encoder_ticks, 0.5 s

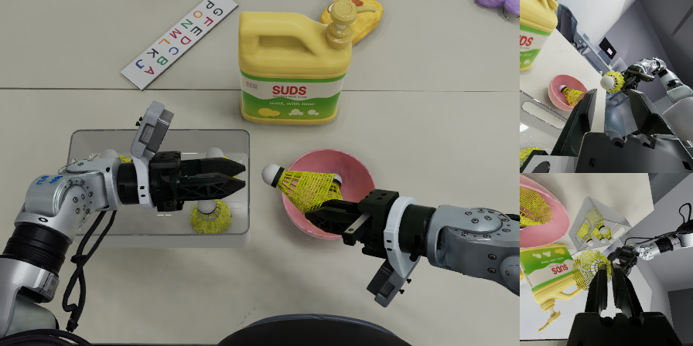R joints -103 -77 107 -25 -64 -7 -11, 266 -18 183, 27 82 -51, -67 54 51, 5. L joints -48 52 -31 26 -77 39 -70, 301 75 183, 12 -99 5, -68 -5 73, 44. Camera 77 31 742, 38 3 -92, 8 -100 0
881,1167,3264,1765,1314,1971,1921,5,1507,2636,1697,2347,1166,2494,1250,44

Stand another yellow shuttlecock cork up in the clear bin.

906,1175,3213,1817,1249,1923,1846,0,1506,2604,1693,2382,1150,2497,1221,45
